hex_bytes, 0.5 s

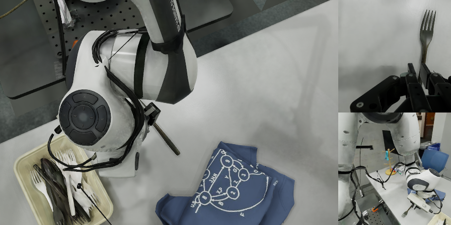R -61 742 222, 13 96 23, 70 -26 66, 15. Camera 808, 0 94 34, 100 0 0

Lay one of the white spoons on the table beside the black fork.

7F15326AF82F7E684CD2A
